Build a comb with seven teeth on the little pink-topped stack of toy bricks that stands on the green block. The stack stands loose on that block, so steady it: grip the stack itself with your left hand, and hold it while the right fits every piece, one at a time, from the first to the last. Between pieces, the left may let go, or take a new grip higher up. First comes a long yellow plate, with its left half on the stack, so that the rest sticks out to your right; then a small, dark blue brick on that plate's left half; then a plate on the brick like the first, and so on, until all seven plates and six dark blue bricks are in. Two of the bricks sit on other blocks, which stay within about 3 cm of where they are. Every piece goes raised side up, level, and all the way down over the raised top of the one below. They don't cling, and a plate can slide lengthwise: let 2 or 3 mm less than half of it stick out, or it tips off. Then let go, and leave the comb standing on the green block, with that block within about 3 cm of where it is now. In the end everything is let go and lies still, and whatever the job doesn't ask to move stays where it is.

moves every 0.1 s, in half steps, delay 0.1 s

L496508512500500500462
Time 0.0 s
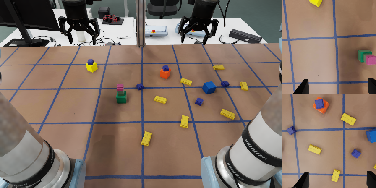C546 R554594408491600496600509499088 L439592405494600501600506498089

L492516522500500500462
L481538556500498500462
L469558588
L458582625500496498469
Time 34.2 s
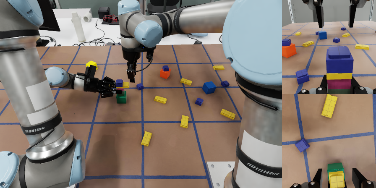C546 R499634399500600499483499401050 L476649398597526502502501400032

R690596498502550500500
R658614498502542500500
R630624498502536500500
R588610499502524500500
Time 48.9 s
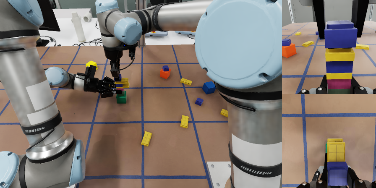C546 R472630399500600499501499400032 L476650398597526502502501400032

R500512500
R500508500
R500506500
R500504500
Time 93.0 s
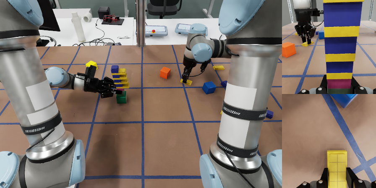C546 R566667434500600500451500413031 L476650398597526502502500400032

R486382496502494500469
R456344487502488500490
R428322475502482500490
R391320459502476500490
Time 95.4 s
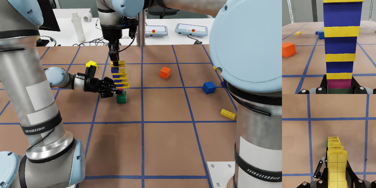C546 R472609398500600500501500400031 L476650398597526502502500400032

hold
R502496500
R504496502
R504498502
R504498502
R504498500
hold
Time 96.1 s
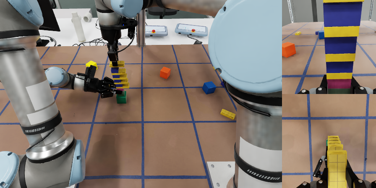C546 R472609398500600500501500400031 L476650398597526502502500400032

hold
hold
hold
hold
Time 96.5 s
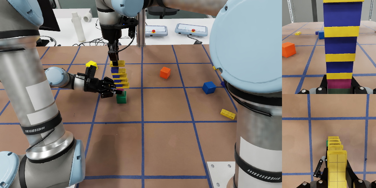C546 R473608398500600500501500400031 L476650398597526502502500400032

hold
R498506498
R496510498
R496514498
R496516498
R496516500
R496514500
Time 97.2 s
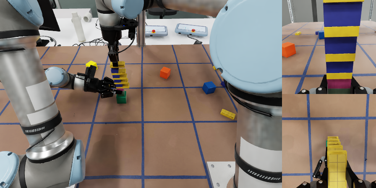C546 R472609398500600500501500400031 L476650398597526502502500400032

R498514500
R498516500
R498516500
R498518500
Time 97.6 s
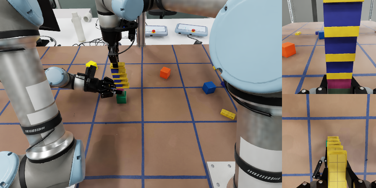C546 R472611398500600500501500400031 L476650398597526502502500400032

R498514502
R498512502
R498508502
R498506500
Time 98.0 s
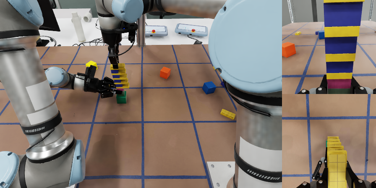C546 R472612398500600500501500400031 L476650398597526502502500400032

R498504500
R498504500
R498504500
R498504500
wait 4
R500502500500500500519
R500500500500500500519
R500498500500500500519
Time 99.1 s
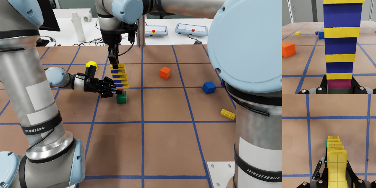C546 R472612398500600500501500400034 L476650398597526502502500400032

R500496500500500500519
R500480500500500500512
R500464500
R528446506
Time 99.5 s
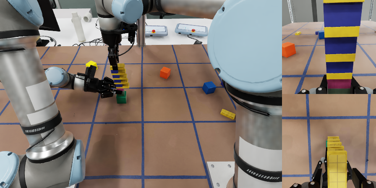C546 R472612398500600500501500400050 L476650398597526502502500400032

R556434511500498500500
R610452521
R656474530500494500500
R690506536500492500500
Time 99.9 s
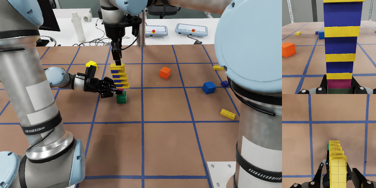C546 R480606400500600500502500400050 L476650398597526502502500400032

R711528539500490500500
R721544541500488500500
R727552541500488500500
R729556539500486500500
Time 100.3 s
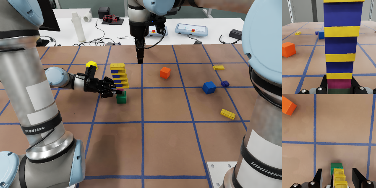C546 R505610405500600499506499400050 L476650398597526502502500400032

R729558539502486500500
R729560539502484500500
R729560541502484500500
R731560541502484500500
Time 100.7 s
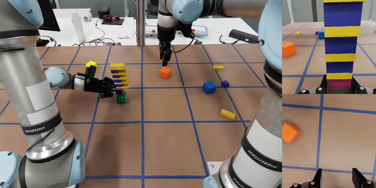C546 R533617410500600499512499401050 L476650398597526502502500400032

R731560541500484500500
R731560541500484500500
R731560541500484500500
R729560541500484500500
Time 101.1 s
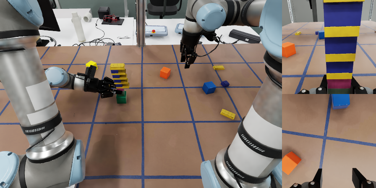C546 R564626416500600500520499402050 L476650398597526502502500400032

R729560541500484500500
R729564539500486500500
R729566539500486500500
R725578539500488500500
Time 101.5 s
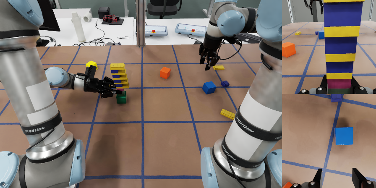C546 R587632421500600500525499403050 L476650398597526502502500400032

R721588539500488500500
R696606533500490500500
R672620530502492500500
R624610522502494500500
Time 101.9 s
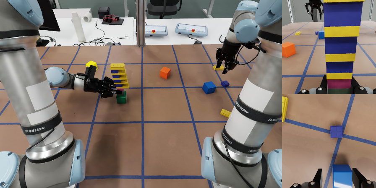C546 R612644425500600499530499404050 L476650398597526502502500400032

R582598515
R546570507
R524544504
R512524502
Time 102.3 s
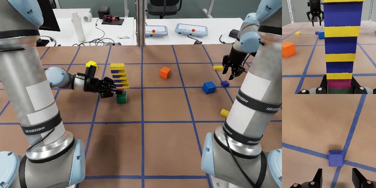C546 R622655427500600500531500405050 L476650398597526502502500400032

R506510500
R504504500
hold
R500496500
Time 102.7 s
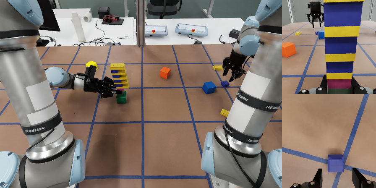C546 R623657427500600500531500405050 L476650398597526502502500400032

R498494500
R498494500
R498494500
R498494500
R498494502
hold
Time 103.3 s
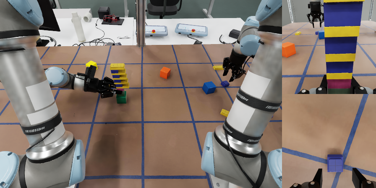C546 R623656427500600500531500405050 L476650398597526502502500400032

hold
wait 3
R502516500
R502530500498500502500
R502552500
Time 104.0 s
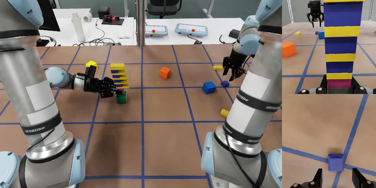C546 R623656427501600500531500405050 L476650398597526502502500400032

R502572498
R502572496
R502566496
R500548496
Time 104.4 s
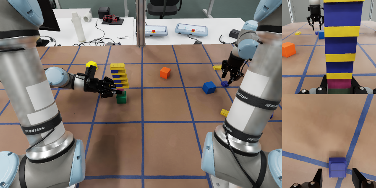C546 R623664427500600500531500405050 L476650398597526502502500400032

R500532496
R500518496500502500460
R500510498500502500460
R500508498500502500460
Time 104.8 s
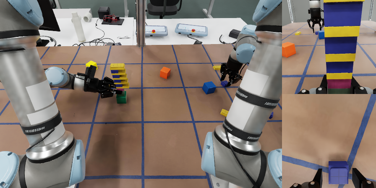C546 R623666427500600500531500405049 L476650398597526502502500400032

R500506498
R500490498498500500466
R500476498498500500468
R494434496498500500468
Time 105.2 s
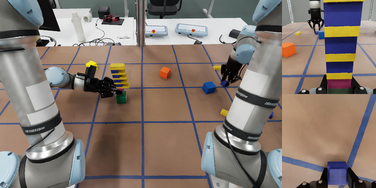C546 R623667427500600500530500405032 L476650398597526502502500400032

R486392496500500500468
R454356493502502500490
R420336487502504500490
R378342478500506500490
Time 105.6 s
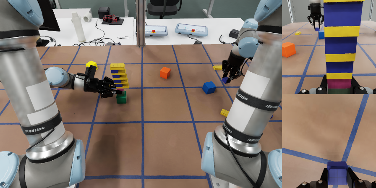C546 R620655426500600499530499405032 L476650398597526502502500400032

R344352472500508500490
R318376466500510500490
R301394461500512500490
R291410459500512500490
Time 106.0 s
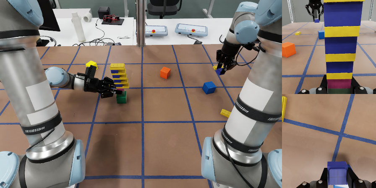C546 R598637422499600499526499403032 L476650398597526502502500400032

R285420457502512500490
R283426457502514500490
R281428457502514498490
R281428457500514498490
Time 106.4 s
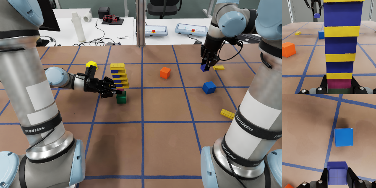C546 R575630418499600499521500402032 L476650398597526502502500400032

R279428457500514498490
R279428455500514500490
R279428455502516500490
R279430455502514500490
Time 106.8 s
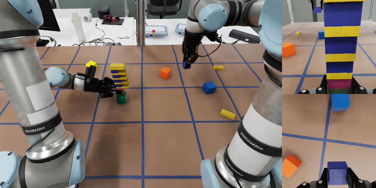C546 R546621413500600499514500401032 L476650398597526502502500400032

R279430455502514500490
R279434455500514500490
R279434455500514500490
R279434455500512500490
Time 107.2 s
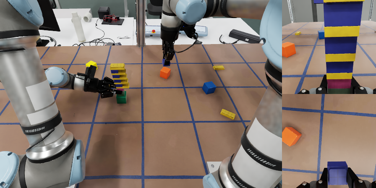C546 R523614408500600500508500400032 L476650398597526502502500400032

R279434455500512500490
R279436455500510500490
R279436455500508500490
R289454457500506498490
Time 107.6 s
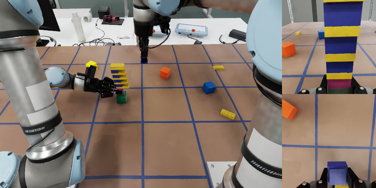C546 R493606403500600500503500400032 L476650398597526502502500400032

R301472459
R346496466
R386514473
R430516483
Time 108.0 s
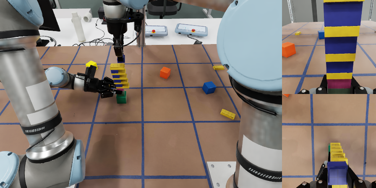C546 R474604399500600500502500400032 L476650398597526502502500400032

R460514491
R480506494
R490502498
R494498498
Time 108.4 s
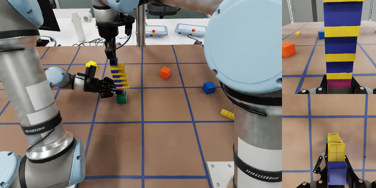C546 R469606398501600500502500400032 L476650398597526502502500400032

R498496500
R498496500
hold
hold
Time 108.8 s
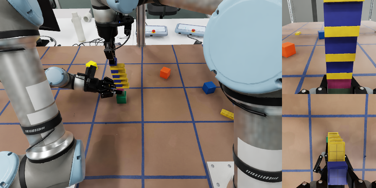C546 R469606398500600500502500400032 L476650398597526502502500400032

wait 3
R500504498
R500506498500502502490
R500510498
R500514498
R500512498
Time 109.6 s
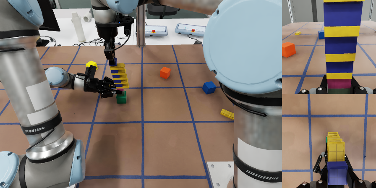C546 R469607398500600500502500400032 L476650398597526502502500400032

R500510500
R500508500
R500508500
R500510500
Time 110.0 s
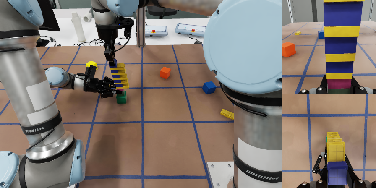C546 R469608398500600500501500400032 L476650398597526502502500400032

R500512500
R500510500
R500508500
R500504500
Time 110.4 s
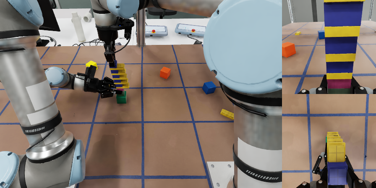C546 R469609398500600500501500400032 L476650398597526502501500400032

hold
hold
hold
hold
R502502500500500498518
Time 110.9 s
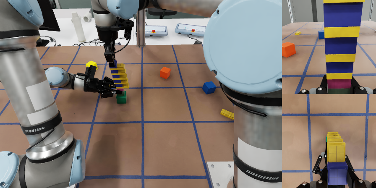C546 R469609398500600500501500400032 L476650398597526502501500400032

R502502500500500498518
R502500500500500498518
R502496500500500500518
R500482500500500500512
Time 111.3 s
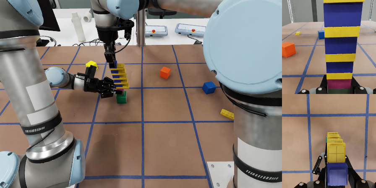C546 R469609398500600500501500400050 L476650398597526502501500400032

R498466500
R514444498
R532426494500502500500
R580438485500506500500
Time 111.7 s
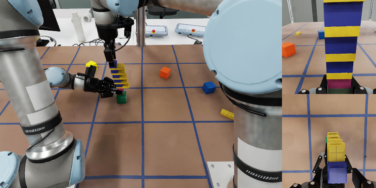C546 R470605398501600500501500400050 L476650398597526502501500400032

R626456478500508500500
R666492472500514500500
R692522466500516500500
R704544463500520502500
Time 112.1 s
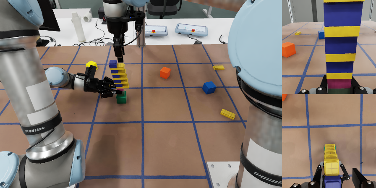C546 R488602395501600499496499400050 L476650398597526502501500400032

R712558461502524502500
R714566461502526502500
R713570459502530500500
R713574459500530500500
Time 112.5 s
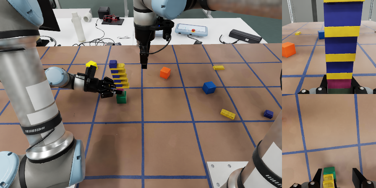C546 R510609391500600500487500401050 L476650398597526502501500400032

R713574459500532500500
R715574459500534500500
R715574459500534500500
R715574459500534500500
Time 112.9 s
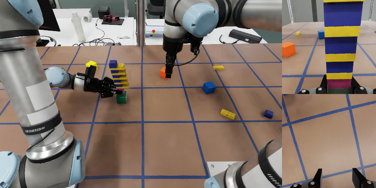C546 R536618387501600499474500403050 L476650398597526502501500400032

R713574459502534500500
R713574459502534502500
R713574459502532502500
R711578459502530502500
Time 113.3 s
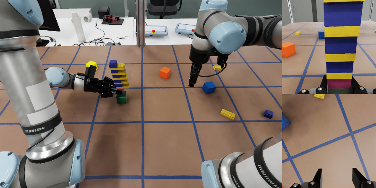C546 R562627382500600500461500408050 L476650398597526502501500400032

R711580459500530500500
R706592461500526500500
R702602461500524500500
R674616466500520500500
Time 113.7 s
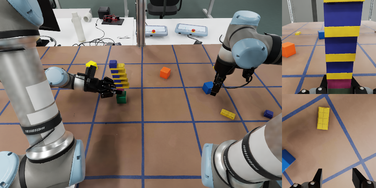C546 R587637378500600500450500413050 L476650398597526502502500400032

R648626470500516500500
R604616479500512500500
R568598485500508500500
R538568490
